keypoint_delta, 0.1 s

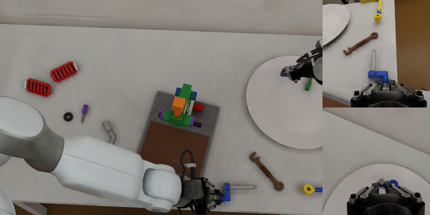R 375 1016 588, -22 86 46, 89 -1 45, 16. L 164 1070 218, 62 78 10, 2 11 -99, 16. Camera 1092, 0 91 42, 100 0 0

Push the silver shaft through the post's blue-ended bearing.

R500500500514500507486500493 L501475500501498517502501486
